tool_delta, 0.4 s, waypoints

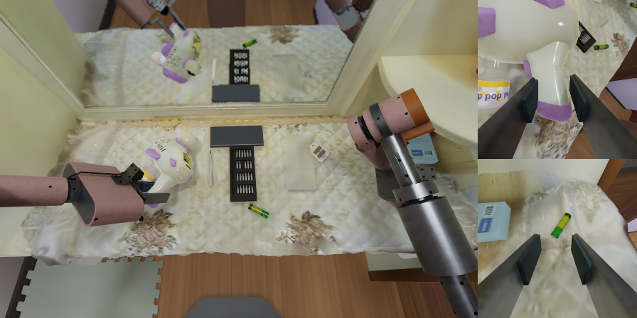R 389 551 185, 69 72 -9, -13 1 -99, 36. L -178 513 167, 57 79 24, 68 -28 -67, 33. Camera 591, -1 90 43, 100 1 0

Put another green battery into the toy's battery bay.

R505503535499500500505 L500500500500500500489
